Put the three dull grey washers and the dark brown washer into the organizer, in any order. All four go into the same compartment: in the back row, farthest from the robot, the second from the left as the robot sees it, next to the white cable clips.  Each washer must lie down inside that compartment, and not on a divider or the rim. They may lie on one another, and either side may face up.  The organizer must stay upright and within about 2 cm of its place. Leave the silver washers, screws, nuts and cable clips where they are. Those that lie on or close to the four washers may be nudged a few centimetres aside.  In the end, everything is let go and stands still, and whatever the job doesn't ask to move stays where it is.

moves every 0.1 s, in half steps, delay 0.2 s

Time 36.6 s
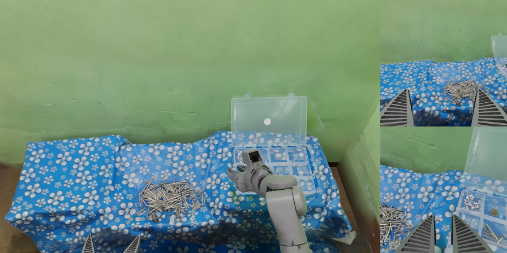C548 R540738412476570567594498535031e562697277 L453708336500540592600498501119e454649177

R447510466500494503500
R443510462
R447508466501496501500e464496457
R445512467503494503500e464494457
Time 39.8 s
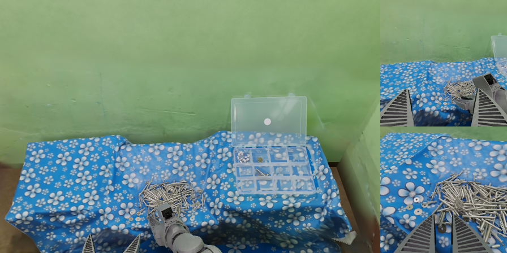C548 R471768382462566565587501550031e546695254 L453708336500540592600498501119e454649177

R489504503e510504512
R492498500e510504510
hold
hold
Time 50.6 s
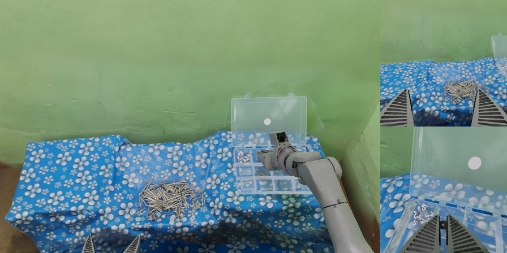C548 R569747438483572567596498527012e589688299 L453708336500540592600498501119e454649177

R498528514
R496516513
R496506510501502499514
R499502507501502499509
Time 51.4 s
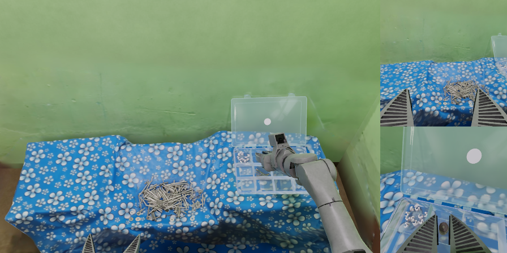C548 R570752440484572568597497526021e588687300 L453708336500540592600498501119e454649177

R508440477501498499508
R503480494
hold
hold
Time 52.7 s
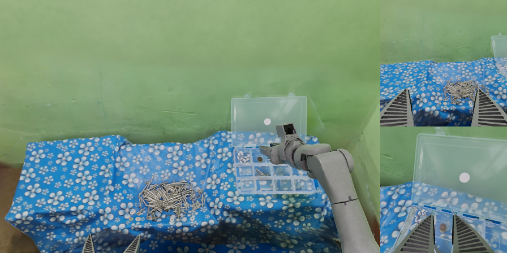C548 R572733434484571568596497527031e592687299 L453708336500540592600498501119e454649177

R444514463500492503500
R437514459499490504500
R440516462499490504500
R441514463500492503500
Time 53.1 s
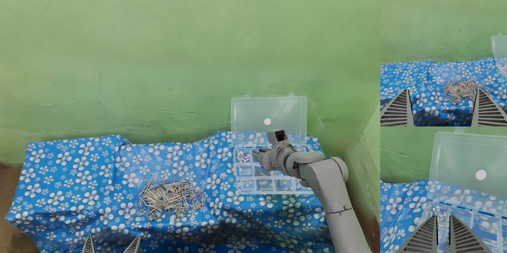C548 R561734428479570568595498531022e590690294 L453708336500540592600498501119e454649177

R435514460500490503500e504514473
R440512462500490503500e508510477
R454510467501494501500
R444512463500492503500
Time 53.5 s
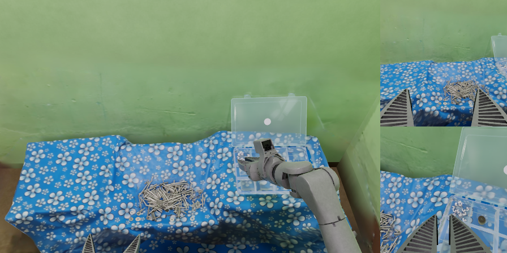C548 R549736420473570566593501537022e589693289 L453708336500540592600498501119e454649177

R438512463500490503500
R440510465502492504500
R438510463502492504500
R443510465500492503500e507506481
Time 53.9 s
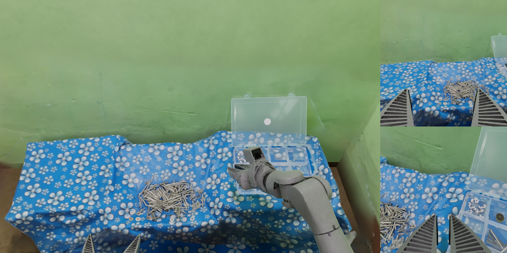C548 R539738413468569565591502542022e588695285 L453708336500540592600498501119e454649177

R444510466500492503500e510504484
R448510467501492501500
R448510467502492504500
R444512469502492504500
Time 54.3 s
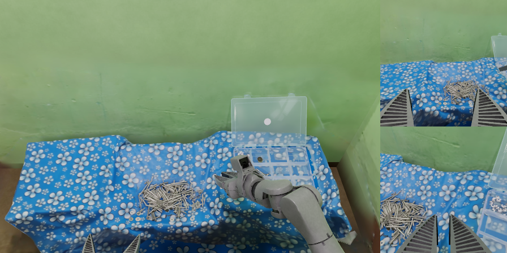C548 R527740406463568563588504547022e588697281 L453708336500540592600498501119e454649177

R438516466500490503500
R444514472500492503500
R446514476503494503500
R439518472503492503500e500504489
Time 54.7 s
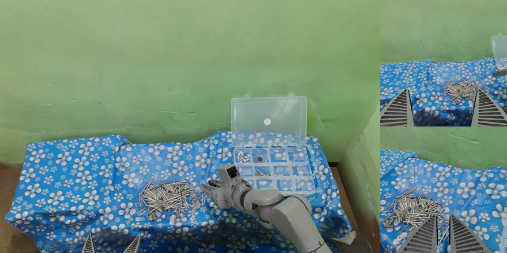C548 R516743400458568561585506552022e587698277 L453708336500540592600498501119e454649177

R447518474500492503500e503502494
R453522480500494503500
R442524480501492501500
R446522481501492501500
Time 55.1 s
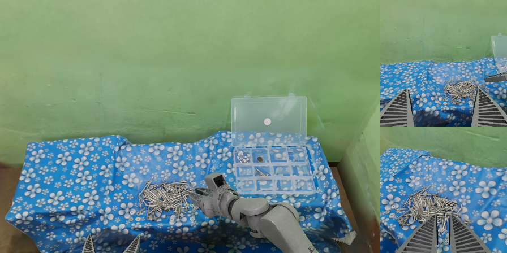C548 R503746393453566558581508558022e585699275 L453708336500540592600498501119e454649177

R446520484502494504500
R442522483502494504500
R444522483501492501500
R446524484501492501500
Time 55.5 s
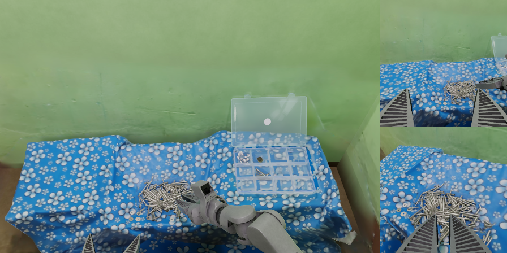C548 R491751389448565556578509562022e583700274 L453708336500540592600498501119e454649177

R440524484503492503500
R444522486502492504500
R445524489502492504500
R445526491503492503500
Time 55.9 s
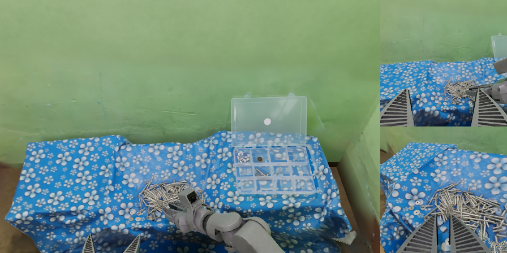C548 R480756384444564553574511566022e579700273 L453708336500540592600498501119e454649177

R447524491501492501500
R467512499
R476512508
R478518512
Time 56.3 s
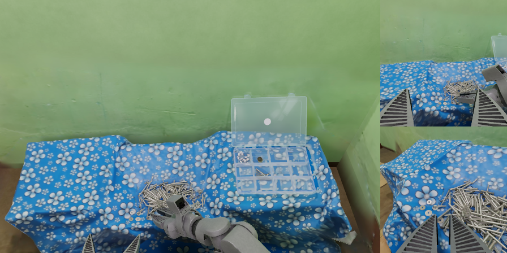C548 R470762381440563550571512570022e575700274 L453708336500540592600498501119e454649177

R476518510
R480512509
R485510507
R487508507
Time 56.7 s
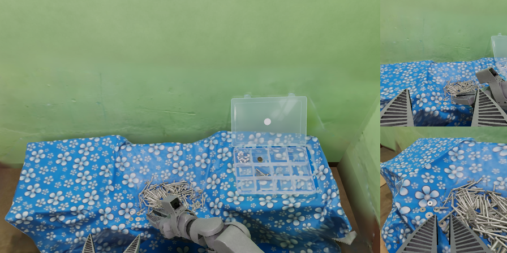C548 R466765383440563550571512570022e572699276 L453708336500540592600498501119e454649177

R487506505
R487506505
R489508506
R489508506
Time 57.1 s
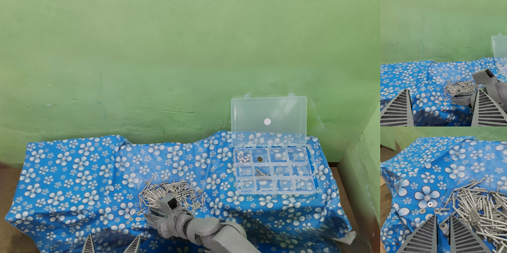C548 R464767384440562550571512570022e569699277 L453708336500540592600498501119e454649177

R492504503
R494500500
hold
hold
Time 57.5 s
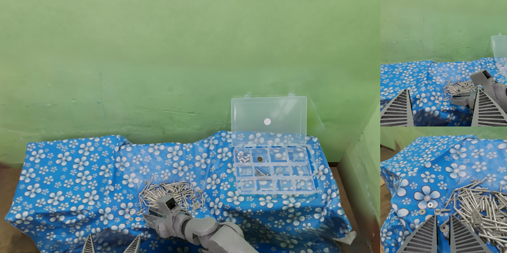C548 R462768384440562550571512570022e568698278 L453708336500540592600498501119e454649177

hold
R501506499503500500484
R504510496503500500484
R507514493
R510516493499500499506
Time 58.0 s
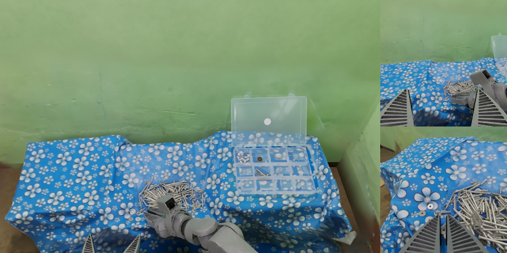C548 R462768385440562551571511570010e568698278 L453708336500540592600498501119e454649177

R510516493499500499505
R510516493
R510516493
R507512496
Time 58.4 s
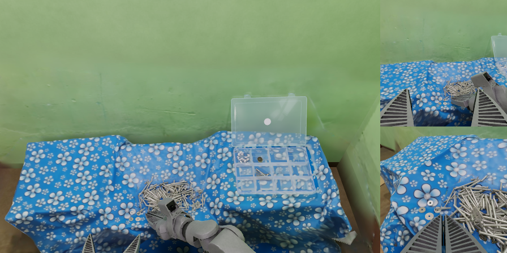C548 R463770384440562551571511570003e569699277 L453708336500540592600498501119e454649177

R504508496
R503506497
R504506498
R504504498
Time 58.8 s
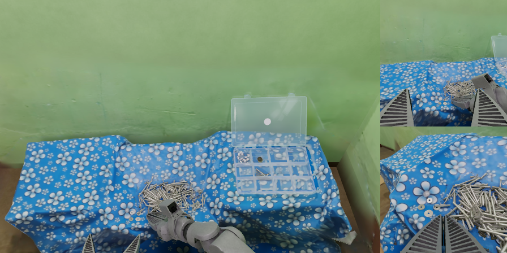C548 R464771383440562551571512570003e569699276 L453708336500540592600498501119e454649177

R504506498
R503504497
R503504497
R503506497
R504506498
R504504498
R503504497
R501504499
R501504499
hold
R501504499
R501504499
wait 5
R503504497
R504506496
R504506496
R503504497
R503504497
R503504497
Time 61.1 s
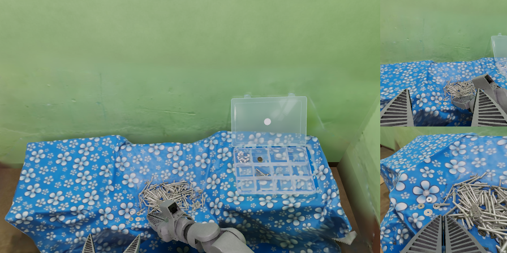C548 R464771383440561551571511570003e569699276 L453708336500540592600498501119e454649177

R503504497
R503504497
R503504497
R503504497
R500504492
R498504487
R497504483
R497504480
R497506480
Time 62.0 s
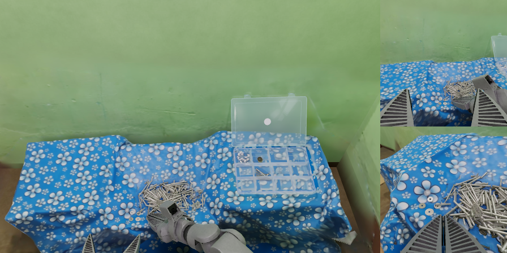C548 R464771382440561551571511570003e569699275 L453708336500540592600498501119e454649177

R498508482
R500508486
R501508487
R496496502
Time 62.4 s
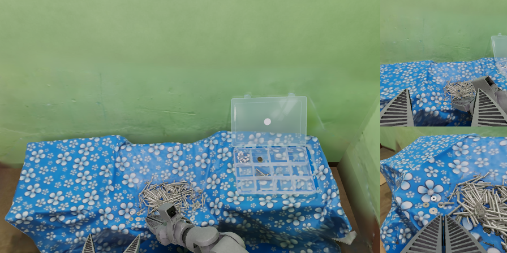C548 R463770380440561552571511570003e570700273 L453708336500540592600498501119e454649177

R492484514
R490486516497502497527
R489486514497506497527
R489486514499510499513
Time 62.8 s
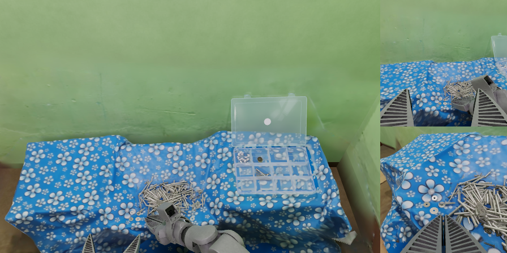C548 R462770380441563551571510570009e568699274 L453708336500540592600498501119e454649177

R488486513499510499500
R488488513497510497500
R489490509499506499500
R490490504
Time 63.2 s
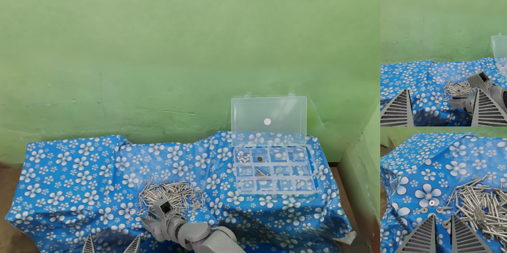C548 R461769383446565553575509566028e564698275 L453708336500540592600498501119e454649177

R497494506
R497494506
R497492506
R497492506
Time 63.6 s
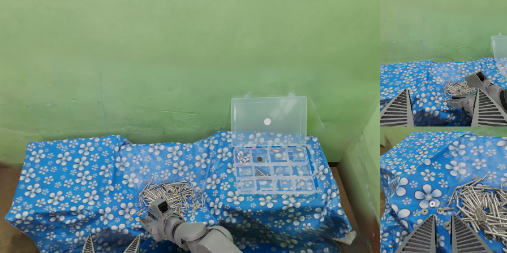C548 R460769383447566554576509565028e562698275 L453708336500540592600498501119e454649177

R497492506
R497492506
R497492506
R497492506
R497492506
R499494504
R497496503
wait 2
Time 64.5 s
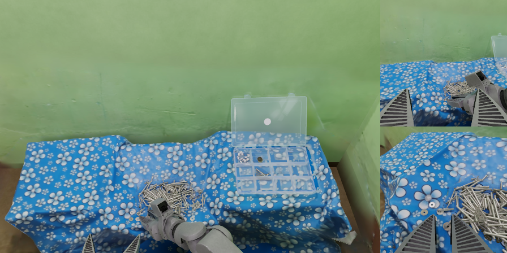C548 R460769383447566554576508565028e562698275 L453708336500540592600498501119e454649177

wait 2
R502500507499516499496
R502502510498532496500
R491506497497536494492
R491506497497536494494
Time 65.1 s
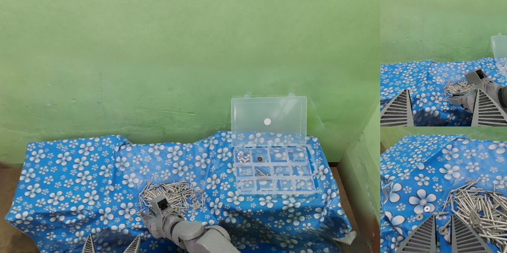C548 R461768386452566558581507558026e558697274 L453708336500540592600498501119e454649177

R493506496498532496495
R494508492498530496500
R496506493499516499500
R491500495e496498502
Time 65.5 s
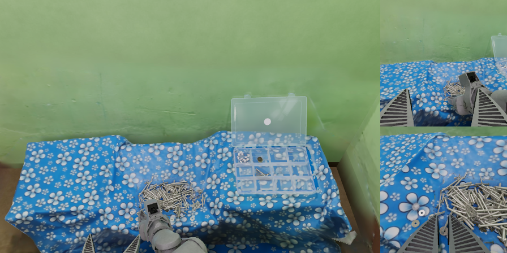C548 R462769386471568567593504535017e545694268 L453708336500540592600498501119e454649177

hold
R504502501
hold
hold
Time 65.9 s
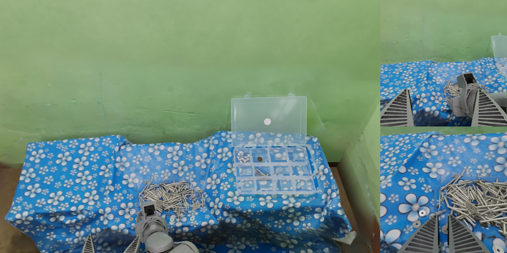C548 R461769386474569568595505531017e542692267 L453708336500540592600498501119e454649177

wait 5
R498504493
R498506490
R501506490
R503506491
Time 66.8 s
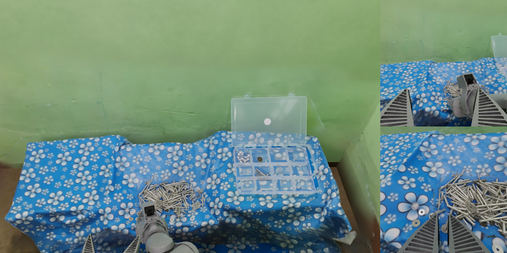C548 R461770385474569568595504531017e542692267 L453708336500540592600498501119e454649177

R501506493e514506508
R501508493e517508511
R510508501
R508506500
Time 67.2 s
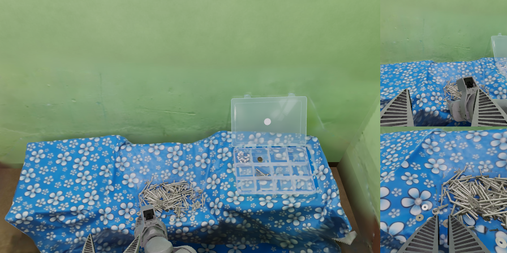C548 R460771383474569568595505531017e544693266 L453708336500540592600498501119e454649177

R504506498
R503504497
R503504497
R503506497
R503504497
R503504497
R503504497
R503504497
R503506497
R503504497
R501504499
R501504493
R503502489
R502504486
R500504483
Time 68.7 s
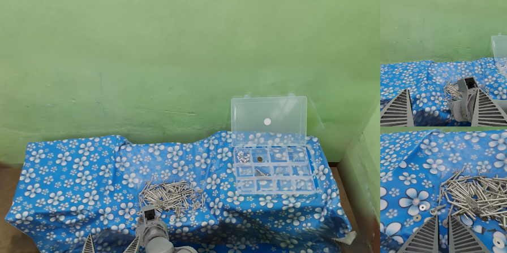C548 R461771383474568569595505531017e545694266 L453708336500540592600498501119e454649177

R498502482
R495504482e510504501
R497504486e510504507
R500504492
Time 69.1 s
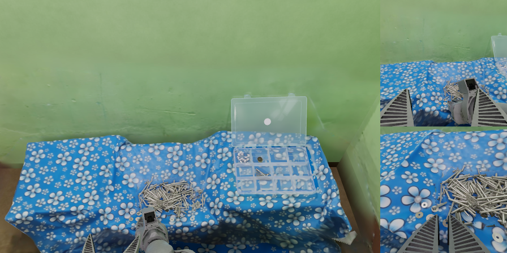C548 R461771381474568569595505531017e546695265 L453708336500540592600498501119e454649177

R497506489
R495506487
R497506489
R496506490
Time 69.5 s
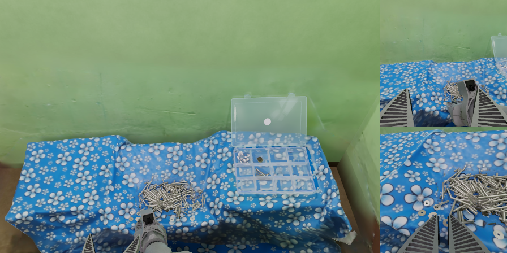C548 R461770380475568569595504531017e547695265 L453708336500540592600498501119e454649177

R496506490
R497506492
R497506492
R497506492
R497506492
R497506492
R495506487
R494506483
R493500490
R493496496
R494492503
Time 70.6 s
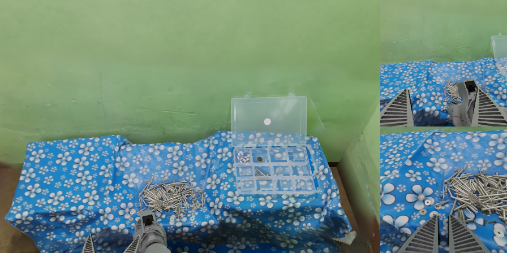C548 R460770379475568569595504531017e547695265 L453708336500540592600498501119e454649177

R496488510
R499490513
R502490516500500500500
R503492514501500499500
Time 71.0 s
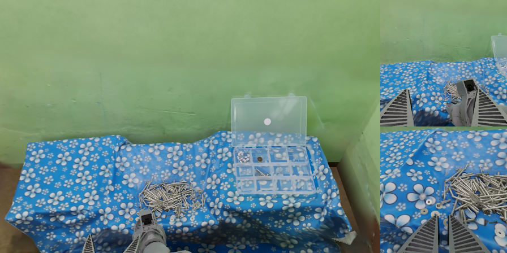C548 R460770379475569568595504531017e547695265 L453708336500540592600498501119e454649177

R503492514
R503494514
R503496511e505500515
R502500504e506500514
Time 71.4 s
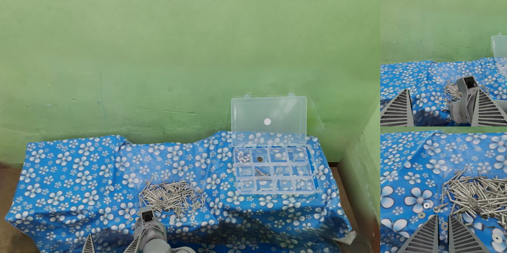C548 R461769381475569568595503532017e547695267 L453708336500540592600498501119e454649177

R504500504
R503500503
hold
hold
